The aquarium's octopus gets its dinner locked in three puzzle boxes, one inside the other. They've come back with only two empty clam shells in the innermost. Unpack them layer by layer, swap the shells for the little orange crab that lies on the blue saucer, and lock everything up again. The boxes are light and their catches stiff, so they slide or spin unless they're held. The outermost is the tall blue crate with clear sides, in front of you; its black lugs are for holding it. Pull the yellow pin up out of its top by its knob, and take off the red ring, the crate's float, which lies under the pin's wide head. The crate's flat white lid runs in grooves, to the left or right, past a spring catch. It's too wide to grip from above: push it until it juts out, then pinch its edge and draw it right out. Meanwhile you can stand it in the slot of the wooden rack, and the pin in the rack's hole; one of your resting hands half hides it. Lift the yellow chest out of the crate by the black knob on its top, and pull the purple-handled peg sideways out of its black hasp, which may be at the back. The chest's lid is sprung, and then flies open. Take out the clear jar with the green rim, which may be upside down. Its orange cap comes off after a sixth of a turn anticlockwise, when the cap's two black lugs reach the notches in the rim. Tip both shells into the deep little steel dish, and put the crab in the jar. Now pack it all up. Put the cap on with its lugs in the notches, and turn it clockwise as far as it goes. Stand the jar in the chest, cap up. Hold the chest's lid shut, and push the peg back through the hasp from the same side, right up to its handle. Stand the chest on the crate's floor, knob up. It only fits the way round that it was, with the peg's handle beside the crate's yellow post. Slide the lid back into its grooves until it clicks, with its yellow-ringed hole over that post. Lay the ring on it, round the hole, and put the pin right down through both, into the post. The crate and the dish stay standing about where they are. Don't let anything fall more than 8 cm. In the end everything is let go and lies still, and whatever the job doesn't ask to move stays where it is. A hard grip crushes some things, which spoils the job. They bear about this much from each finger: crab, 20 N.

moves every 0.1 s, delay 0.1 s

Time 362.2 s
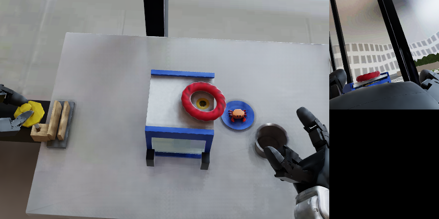C562 R550652321443452567562529573104e543660242 L433664335565567535452502588019e430638263

L499514500
L500516500
L500518499
L501520499
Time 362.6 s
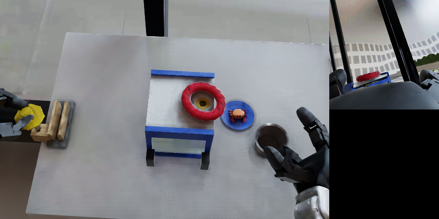C562 R550652321443452567562529573104e543660242 L432668335564567537452498587019e432640263

L501521499
L501514499499500501537
L502507500499500501537
L502503500499500501528
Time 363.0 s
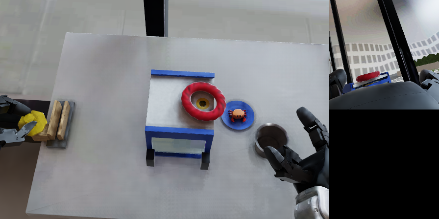C562 R550652321443452567562529573104e543660242 L432673335564567538451498587026e433641263

L502502500499501500518
L503502500499501500512
L503503500499501500509
L502502500500501500507
